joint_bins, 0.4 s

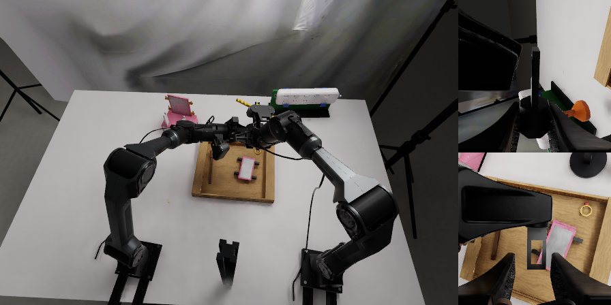R joints 32 94 -80 5 54 22, 340 -56 219, 32 32 -89, 20 -94 -27, 30. L joints -16 118 -74 84 -52 40, 389 -43 200, 20 -94 -29, 5 31 -95, 22. Camera -119 -6 930, 51 2 -86, 5 -100 0

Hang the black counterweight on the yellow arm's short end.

128 122 121 127 141 129 78 136 137 128 105 119 116 0
